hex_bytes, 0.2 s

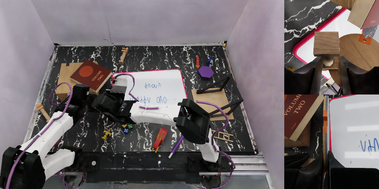R -128 780 458, -12 39 91, 97 22 4, 5. L -190 818 446, 13 76 64, 12 -65 75, 31. Camera 930, 1 86 51, 100 -1 0

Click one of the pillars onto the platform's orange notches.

7FE80580280580D80DFFF7FB8027FF800800800A63
